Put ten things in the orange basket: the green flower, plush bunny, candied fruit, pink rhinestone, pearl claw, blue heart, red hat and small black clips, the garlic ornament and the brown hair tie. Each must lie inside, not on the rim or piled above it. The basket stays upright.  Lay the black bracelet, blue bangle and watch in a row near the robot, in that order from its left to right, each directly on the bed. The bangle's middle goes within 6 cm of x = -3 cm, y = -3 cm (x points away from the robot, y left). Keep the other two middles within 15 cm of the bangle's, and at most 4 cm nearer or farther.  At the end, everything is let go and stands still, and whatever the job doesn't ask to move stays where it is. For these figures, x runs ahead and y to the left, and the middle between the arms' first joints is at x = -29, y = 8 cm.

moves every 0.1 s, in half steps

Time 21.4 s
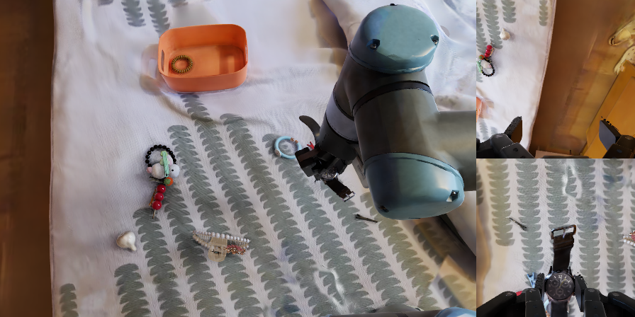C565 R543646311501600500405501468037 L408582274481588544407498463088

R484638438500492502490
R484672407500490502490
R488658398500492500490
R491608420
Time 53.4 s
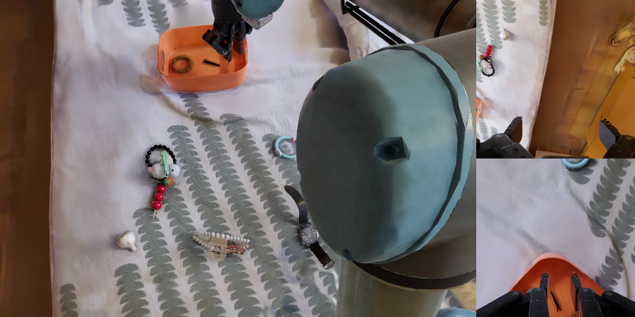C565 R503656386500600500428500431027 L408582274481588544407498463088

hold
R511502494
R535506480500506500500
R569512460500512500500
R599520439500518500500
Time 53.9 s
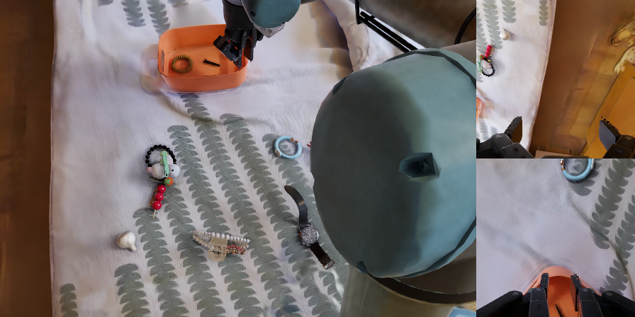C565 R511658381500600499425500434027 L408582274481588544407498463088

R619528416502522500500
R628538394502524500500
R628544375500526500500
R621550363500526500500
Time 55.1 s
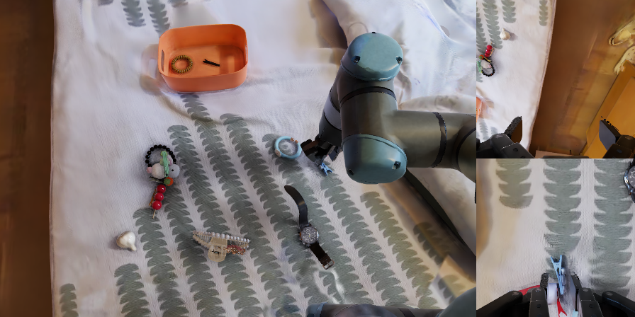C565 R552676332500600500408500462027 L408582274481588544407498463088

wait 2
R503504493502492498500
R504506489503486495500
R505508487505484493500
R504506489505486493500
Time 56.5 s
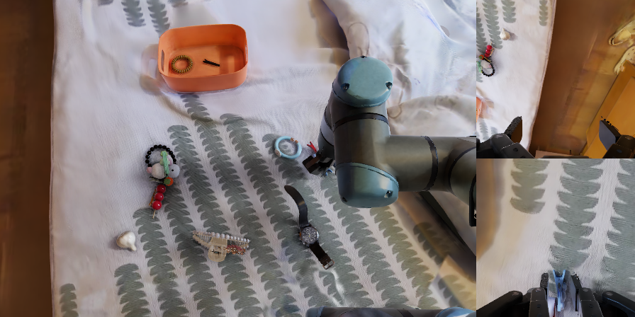C565 R553679328507600505415508448027 L408582274481588544407498463088

R502506498
R500506500
R500506500
R500506500
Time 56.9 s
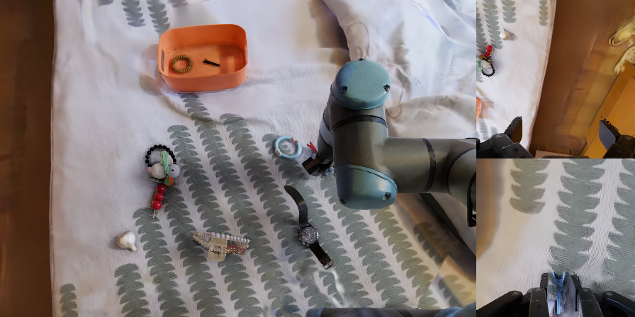C565 R553680328507600505415508448027 L408582274481588544407498463088

R500506500
R500506500
R500504500
hold
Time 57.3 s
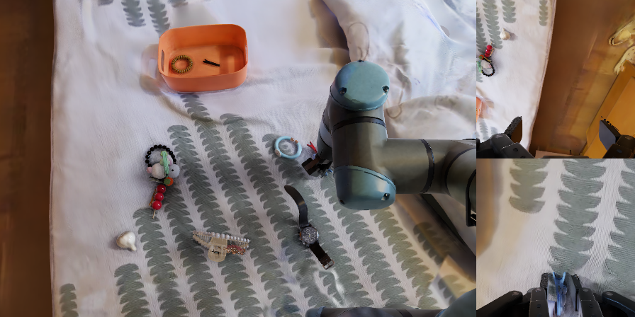C565 R553681328507600505415508448027 L408582274481588544407498463088

R500502500
R500502500
R502504500
hold
hold
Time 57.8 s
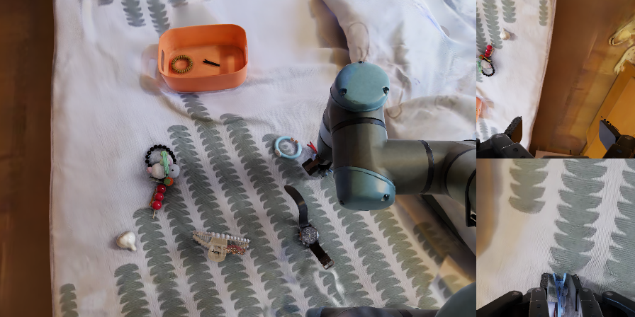C565 R554681328507600505415508448027 L408582274481588544407498463088

R500502500
hold
R500502500
R500502500
hold
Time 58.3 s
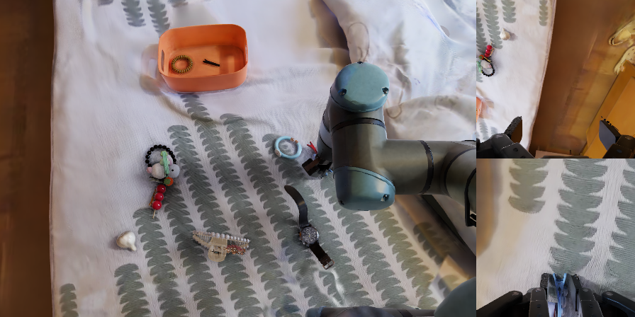C565 R554682328507600505415508448027 L408582274481588544407498463088

hold
hold
hold
R500500500500498500472
R500500500500498500472
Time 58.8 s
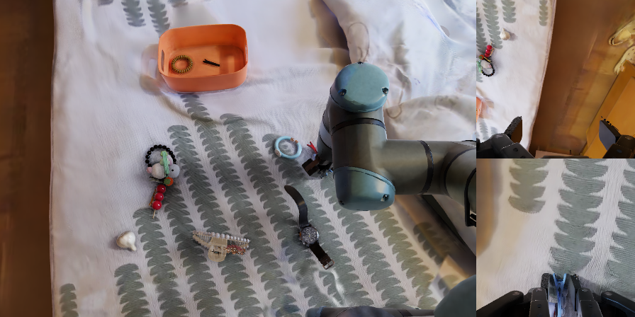C565 R554682328507600505415508447020 L408582274481588544407498463088

R500500500500500500474
R500500500500500500486
R500500500500500500486
R500500500500500500486
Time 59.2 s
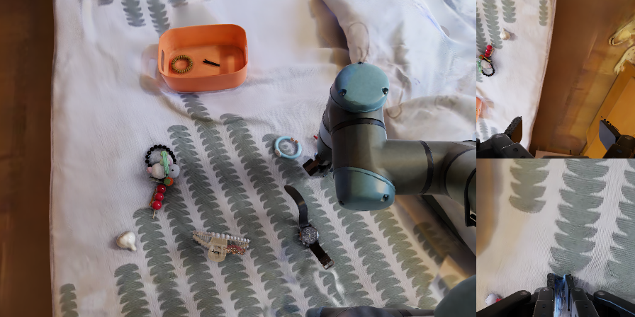C565 R554682328507600505416508447014 L408582274481588544407498463088

hold
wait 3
R500480500
R500460500498500502490
R487428513499510504490
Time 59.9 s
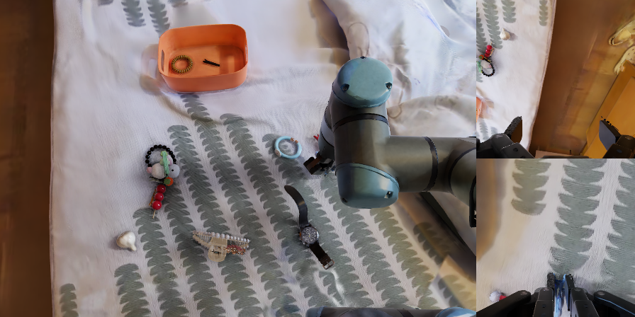C565 R553678328506600504415507448014 L408582274481588544407498463088

R473414526497520505490
R445412549499528504490
R430422563499528504490
R418430573499530504490
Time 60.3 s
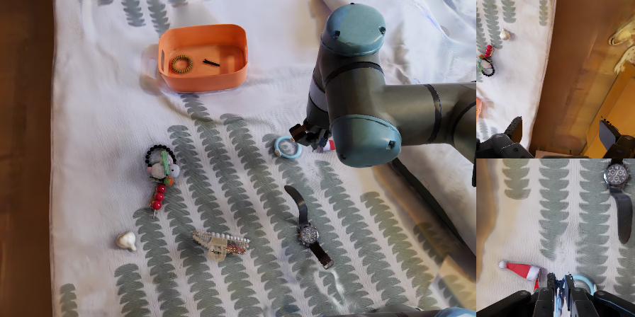C565 R544663337504600502407504462014 L408582274481588544407498463088

R418430575499530504490
R418430573499528504490
R416430574499528504490
R428440563499528504490
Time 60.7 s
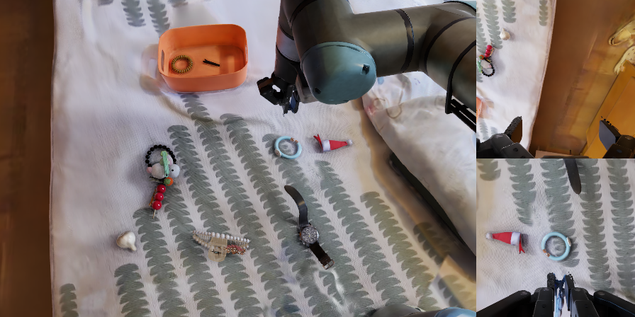C565 R529650350502600500402502480014 L408582274481588544407498463088

R440450554499528504490
R469474527498518502490
R487488513500508502490
hold
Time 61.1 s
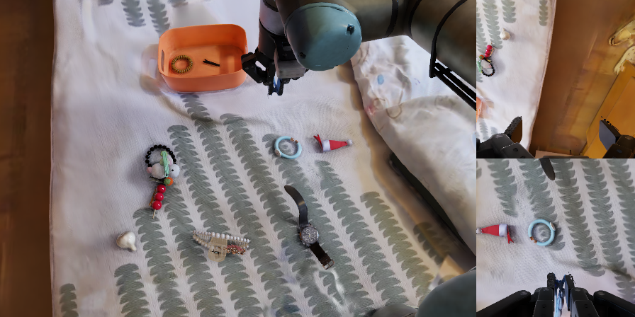C565 R523646355500600500400500490014 L408582274481588544407498463088

hold
hold
hold
R485502518
R450512560
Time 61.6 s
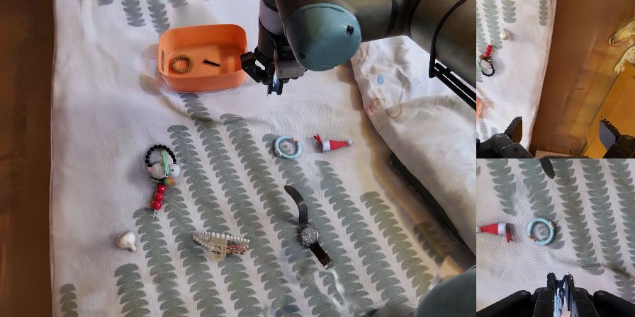C565 R522646357500600500400500490014 L408582274481588544407498463088

R400532612
R358560644
R337584643
R348590618
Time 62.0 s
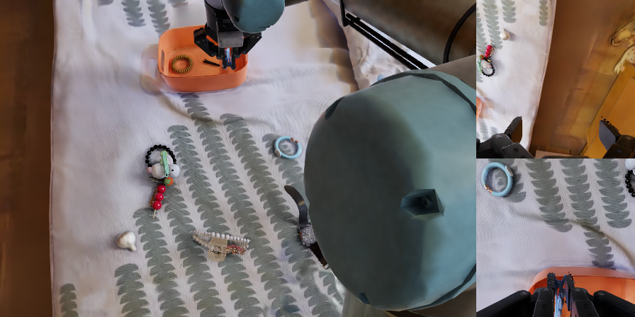C565 R497657381500600500400500490014 L408582274481588544407498463088

R391570573
R448536532
R485510507
hold
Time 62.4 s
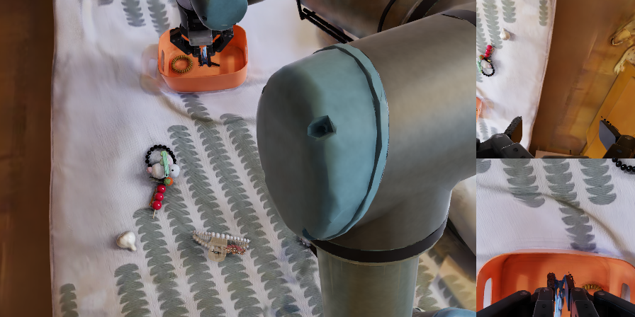C565 R488664387500600500400500490014 L408582274481588544407498463088

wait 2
R498532502
R498590502
R500614498
R501576496
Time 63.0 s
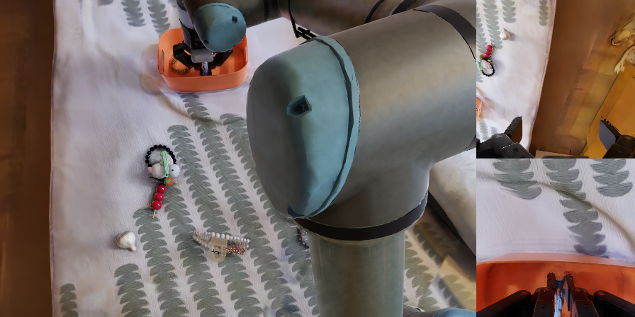C565 R487677388500600500400500490014 L408582274481588544407498463088

R501524496
hold
hold
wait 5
R500500500500502500519
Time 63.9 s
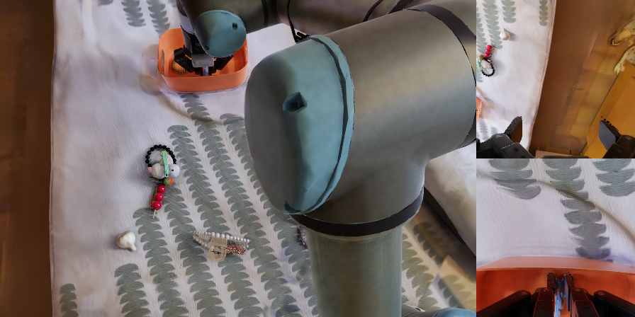C565 R487679387500600500400500490014 L408582274481588544407498463088

R500498500500502500519
R500498500500500500519
R500498500500500500509
R500478502
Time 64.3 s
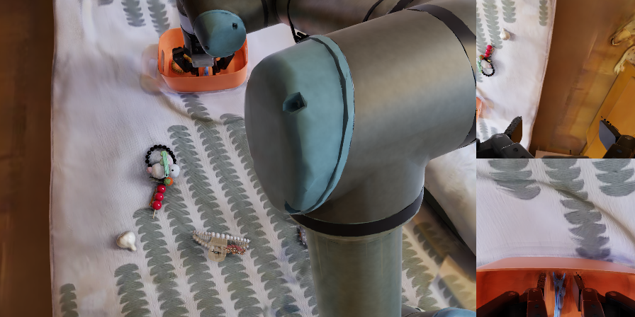C565 R487679387500600500400500491033 L408582274481588544407498463088

R500460502
R504428499500508500500
R509410496500518500500
R534404478500534500500
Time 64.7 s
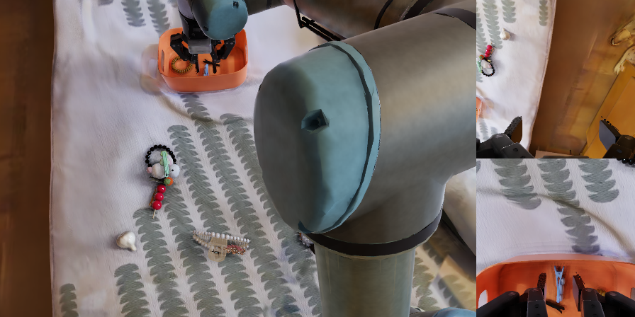C565 R489666386500600499400500498033 L408582274481588544407498463088

R560414464500542500500
R568436456500546500500
R559450462500546500500
R532474479500528500500
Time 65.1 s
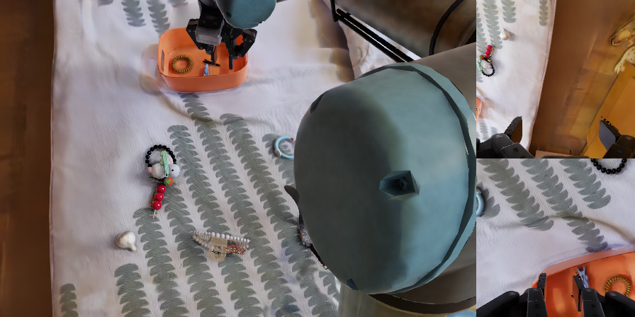C565 R499655379500600500403500525033 L408582274481588544407498463088

R514488491500512500500
hold
hold
R512504499500504500500
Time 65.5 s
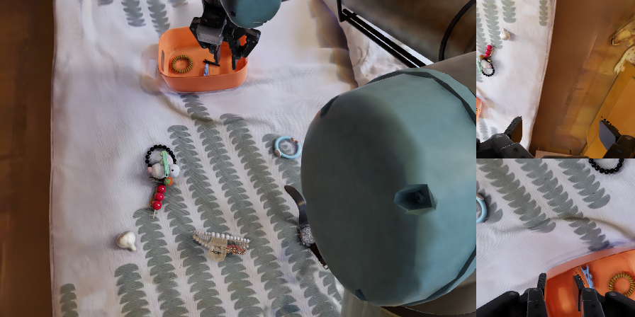C565 R500654379500600500404500528033 L408582274481588544407498463088

R545512490500514500500
R589522476500528500500
R628534457500542500500
R650544438500552500500
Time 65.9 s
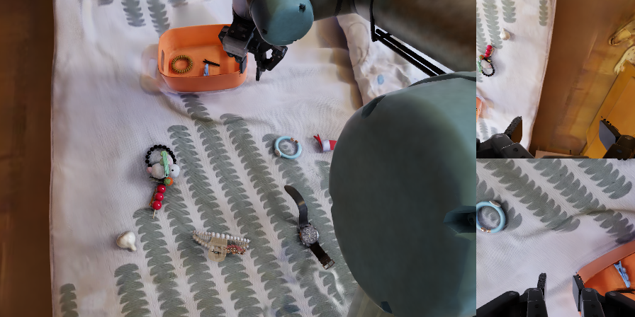C565 R517659373500600499411500546033 L408582274481588544407498463088

R662552417500558500500
R658556401500562500500
R645558388500562500500
R624556384502558500500
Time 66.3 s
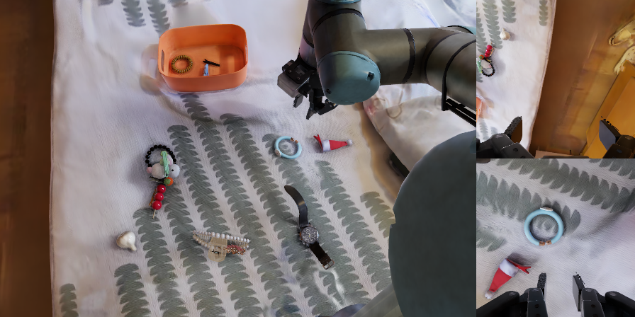C565 R544669355500600499435500576033 L408582274481588544407498463088

R599550392502550500500
R571540413500538500500
R541526444500524500500
R517510476500510500500
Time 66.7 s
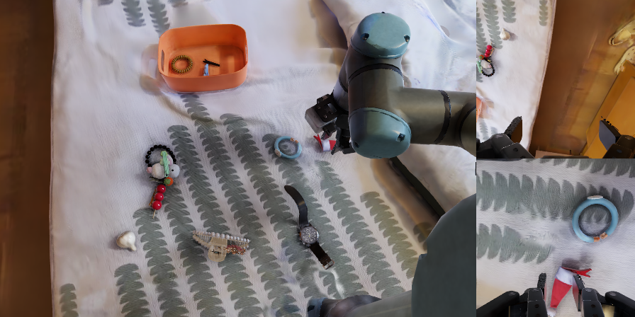C565 R556676340500600500453500588033 L408582274481588544407498463088

R503502495
hold
hold
hold
R502502508496516499513
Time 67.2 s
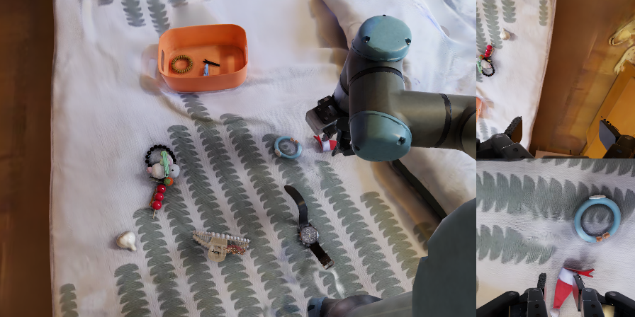C565 R557676340500600500454500589033 L408582274481588544407498463088

R503506512493528497513
R502506510493526497512
R500506508495522497500
R500504508493524497500
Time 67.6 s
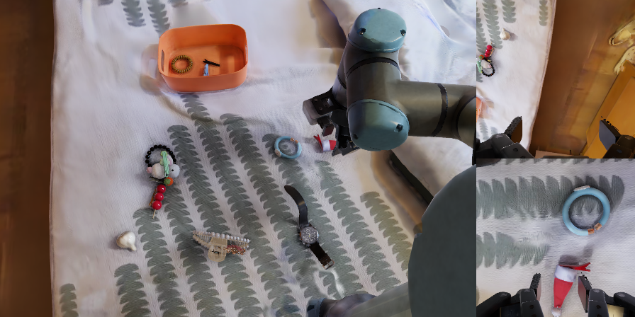C565 R557677342501600496469504595045 L408582274481588544407498463088

R500504508493526497500
R501506506496518499500
R501510504498514498500
R501510504496512501500
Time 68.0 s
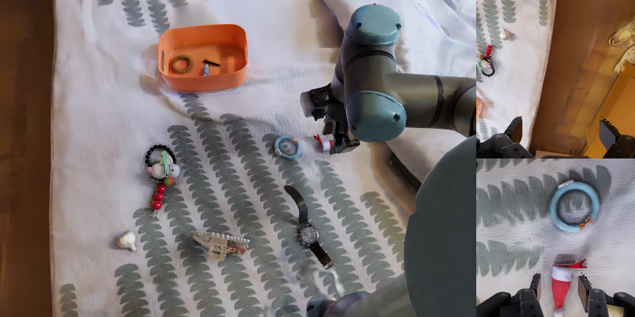C565 R557678343502600493481508598045 L408582274481588544407498463088

R501508504496512501500
R501508504496510501500
R500508502498508498500
R500506502498506498500
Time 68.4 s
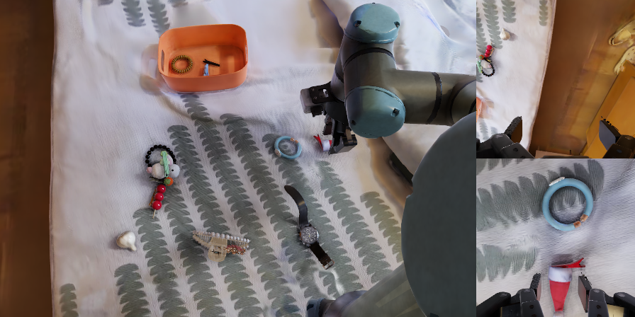C565 R557680343501600491487510599045 L408582274481588544407498463088

R500504500
R500504500
R500506500
R500506500
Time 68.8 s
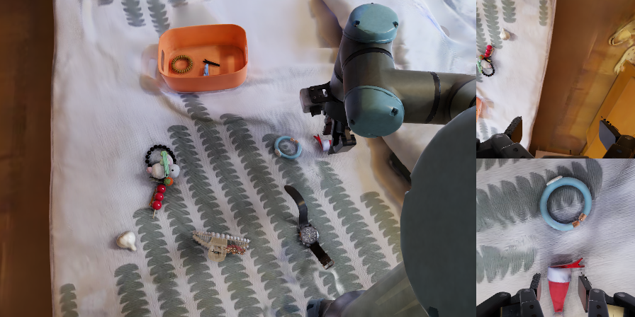C565 R557680344501600490488510599045 L408582274481588544407498463088

R500508498
R500506498
R500508498
R500508498
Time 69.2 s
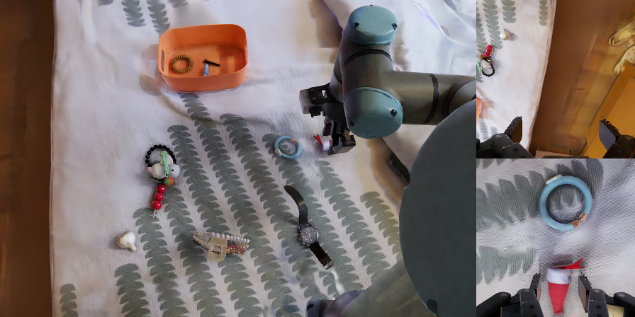C565 R557681344501600490488510599045 L408582274481588544407498463088

R499508496
R499506496
R500504498
hold
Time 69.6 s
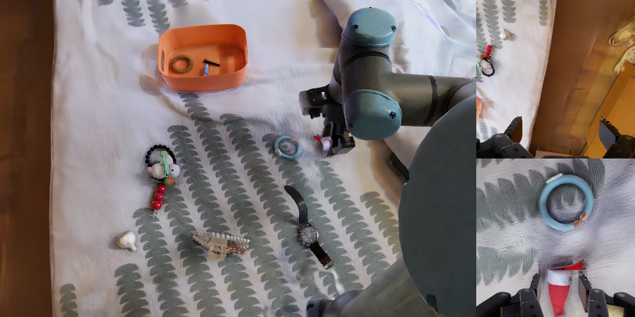C565 R557682343501600490488510599045 L408582274481588544407498463088

R500504498
hold
hold
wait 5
R500500500500500500460
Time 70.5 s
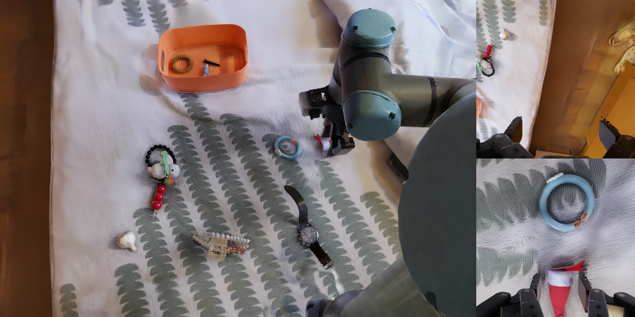C565 R557683343501599490488510599045 L408582274481588544407498463088

R500500500500500500460
R500500500500500500460
R500500500500500500472
R500500500500500500476
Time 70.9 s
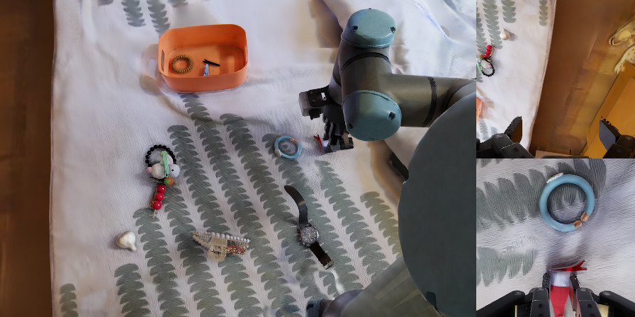C565 R557683343501599490488510599023 L408582274481588544407498463088

R500500500500500500476
R500500500500500500476
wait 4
R500480500502500502490
R500460500504500501490
R486428509506484501490
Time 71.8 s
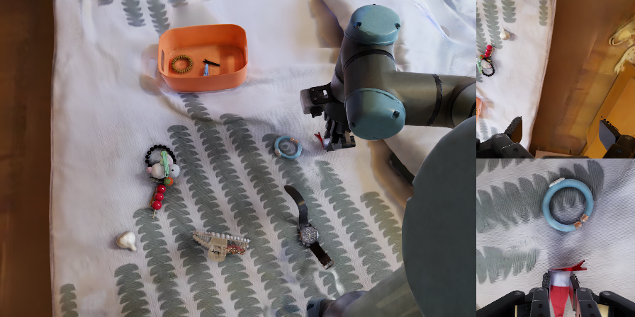C565 R557678343501600491487509599023 L408582274481588544407498463088

R472414523506468501490
R442410544506458501490
R424422554505458503490
R407428562505458503490
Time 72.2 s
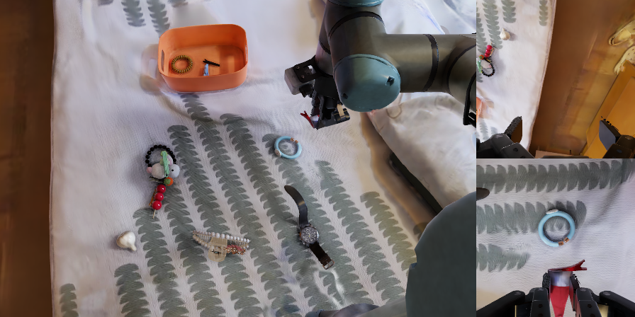C565 R546664350502600495463505593023 L408582274481588544407498463088

R407432562505456503490
R407430562505458503490
R407430562505458503490
R421440552505458503490
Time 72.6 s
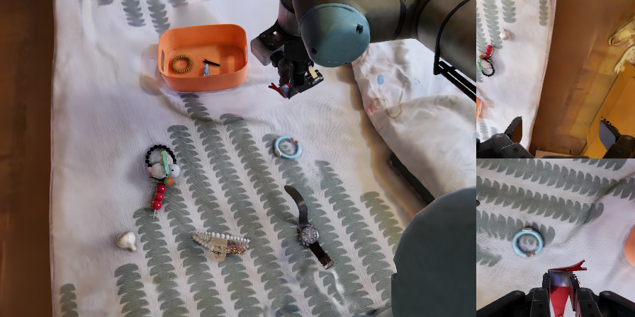C565 R530651361501600498440502580023 L408582274481588544407498463088

R434452543505456503490
R466474522502472502490
R484486510500488502490
hold
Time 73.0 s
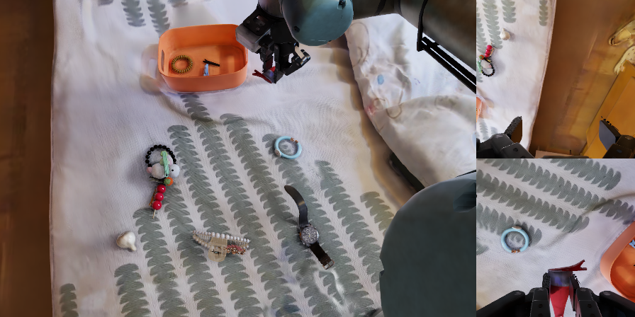C565 R523647365500600500428500569023 L408582274481588544407498463088

hold
hold
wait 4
R485504518500492500490
R441520558500470500490
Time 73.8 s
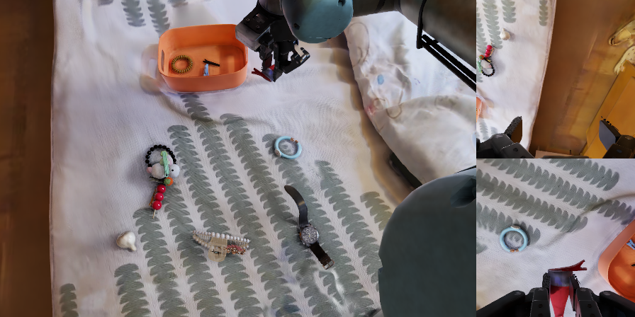C565 R522647367499600500426500567023 L408582274481588544407498463088

R382550604500442500490
R330582628500420498490
R309606620500414498490
R321610591500424500490
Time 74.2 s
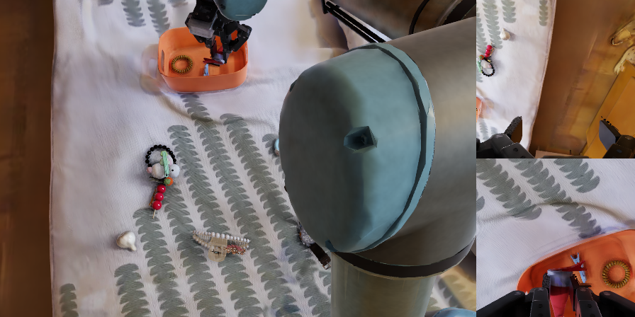C565 R492661389500600500403500526023 L408582274481588544407498463088

R374584552500448500490
R439544522500476500490
R484514503500492500490
hold
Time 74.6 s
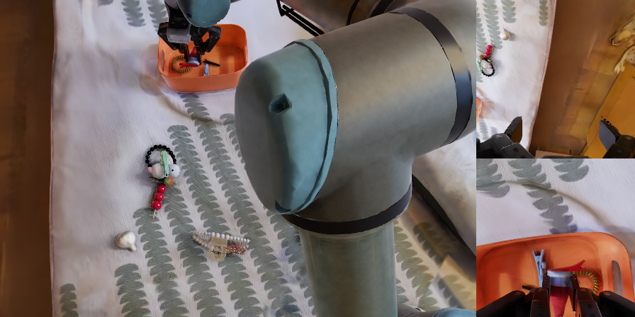C565 R481669393500600500400500509023 L408582274481588544407498463088

hold
hold
hold
R500516500500504500490
R498544498500508500490
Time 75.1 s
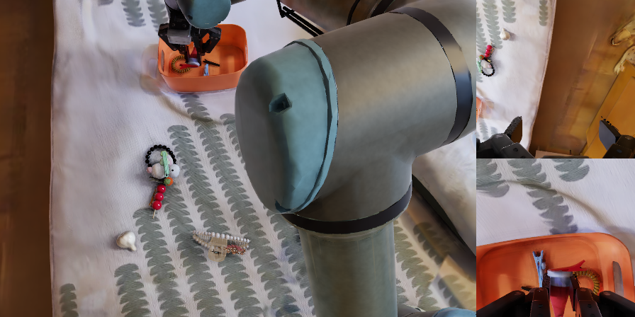C565 R481670393500600500401500510023 L408582274481588544407498463088

R498558498500508498490
R499542496
R500516498
hold
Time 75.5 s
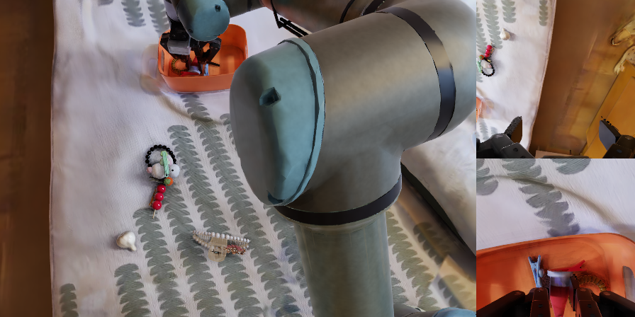C565 R481676393500600500401500513023 L408582274481588544407498463088

hold
hold
R498502500500500500514
R498500500500500500513
R500498500500500500513
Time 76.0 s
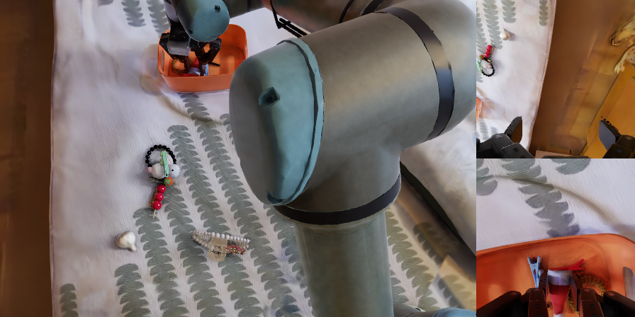C565 R481677393500600500401500513033 L408582274481588544407498463088

R500496500500500500506
R500478500
R500458500
R495426485500492502500
